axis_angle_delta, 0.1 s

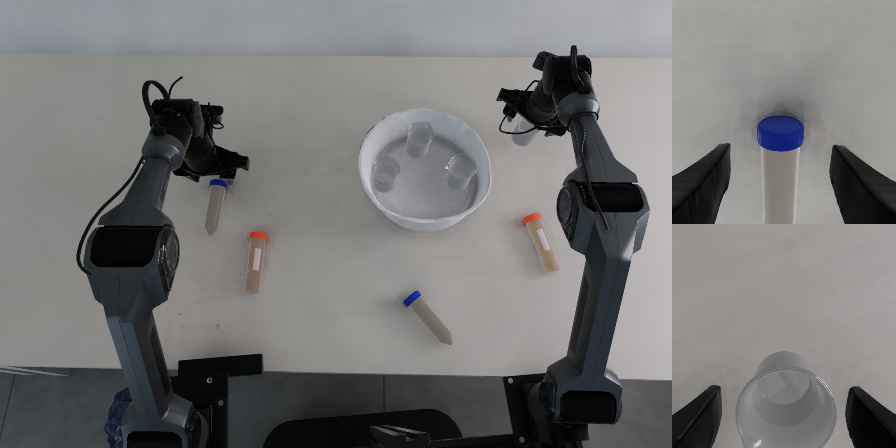R 531 -381 61, 19 -12 -97, -52 -85 0, 73. L 462 259 66, 4 -1 -100, -17 -99 0, 61. Camera 4 37 959, 35 -1 -94, -7 -100 -2

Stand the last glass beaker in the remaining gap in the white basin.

right position: 0.2 0.0 -0.2; rotation: -0.25 -0.91 0.32 0.6; gripper: 7.4
left position: 0.0 0.0 0.0; gripper: 6.1
